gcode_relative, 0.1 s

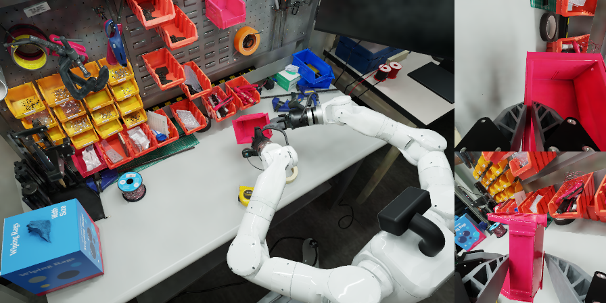R 628 -88 187, 59 74 -33, 56 -67 -50, 43. L 622 -18 151, 74 -32 -59, 58 -11 80, 2. Camera 41 565 1125, 49 -37 -79, -59 -80 1

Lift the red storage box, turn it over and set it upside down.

T1 G91 G1 X1.1 Y-0.5 Z1.5 A-2.6 B-2.2 C2.0 S0.0
T2 G91 G1 X1.5 Y-2.3 Z-2.2 A-2.8 B-2.5 C1.4 S0.0
